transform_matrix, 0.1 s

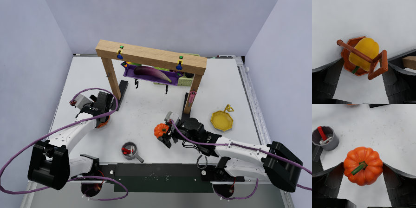R 173 -24 101, 42 82 -38, 89 -46 -1, 81. L 273 327 88, 50 59 -63, 84 -49 21, 80. Camera -172 21 944, 51 -1 -86, 0 -100 1
right matrix: 0.182 0.888 0.423 0.173 0.329 -0.460 0.825 -0.024 0.927 -0.011 -0.376 0.101; gripper: 0.081
left matrix: 0.191 0.844 0.501 0.273 0.636 -0.495 0.592 0.327 0.748 0.206 -0.631 0.088; gripper: 0.080

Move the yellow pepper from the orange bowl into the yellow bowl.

right gripper: 0.040
left matrix: 0.242 0.712 0.659 0.281 0.463 -0.682 0.566 0.321 0.853 0.168 -0.495 0.099
